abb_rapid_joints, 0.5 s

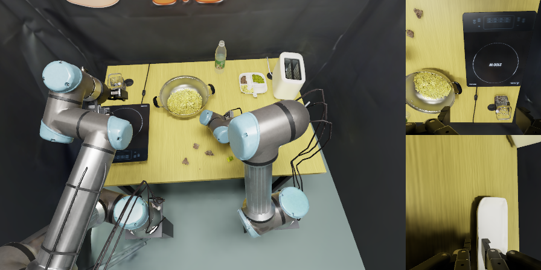R joints 108 -64 124 -123 -139 -146, 397 -246 22, -4 -81 -58, -4 -58 81, 18. L joints 71 -125 113 -103 -82 -16, 377 356 416, 46 -1 -89, 1 100 -1, 88. Camera -149 46 1096, 46 -2 -89, -6 -100 0
T_ROB_R: MoveAbsJ [108.0,-64.3,123.9,-123.2,-138.9,-146.2], vmax, fine, tool0;
T_ROB_R: g_MoveTo 18.0;
T_ROB_L: MoveAbsJ [71.2,-125.4,112.7,-103.2,-82.3,-16.4], vmax, fine, tool0;
T_ROB_L: g_MoveTo 87.6;

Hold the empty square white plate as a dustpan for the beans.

T_ROB_R: MoveAbsJ [106.4,-64.7,126.0,-127.3,-139.9,-149.3], vmax, fine, tool0;
T_ROB_R: g_MoveTo 0.0;
